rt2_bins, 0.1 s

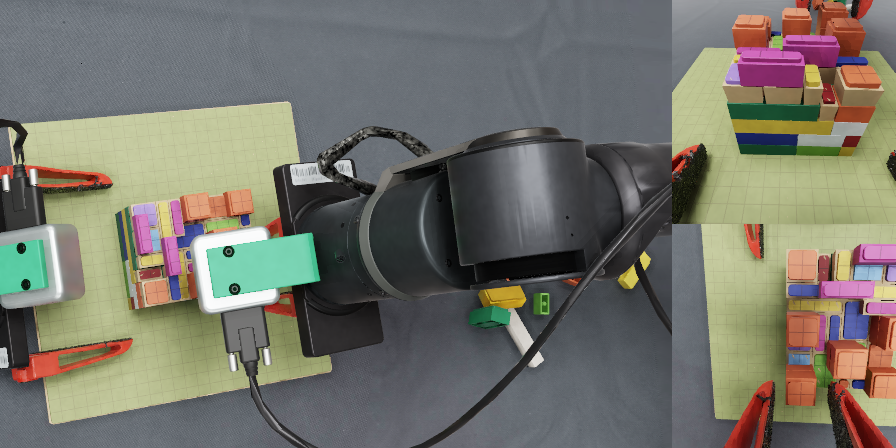R 346 -39 69, -2 20 -98, 99 13 1, 30. L 356 57 9, 10 -93 -34, -99 -11 0, 98. Camera 303 190 704, 10 -39 -91, -5 -92 39

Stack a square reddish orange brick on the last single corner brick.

0 129 126 132 127 128 129 176 128 128 128 128 128 128 0
